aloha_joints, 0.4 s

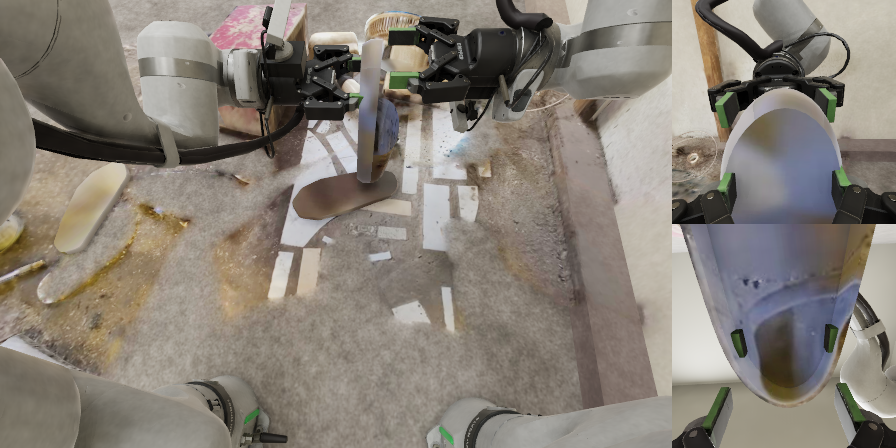R joints 26 7 -35 -127 86 80 48, 506 -30 377, -2 100 0, -100 -2 0, 90. L joints -9 9 12 -130 -89 87 141, 501 -11 337, 0 -100 1, -100 0 0, 76. Camera 72 -2 700, 44 7 -90, 8 -100 -4
[-0.156, 0.149, 0.210, -2.271, -1.559, 1.513, 2.453, 0.83, 0.450, 0.130, -0.608, -2.216, 1.503, 1.395, 0.844, 0.99]

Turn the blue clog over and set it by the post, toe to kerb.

[-0.156, 0.149, 0.210, -2.271, -1.559, 1.513, 2.453, 0.39, 0.480, 0.088, -0.582, -2.266, 1.533, 1.470, 0.835, 0.99]
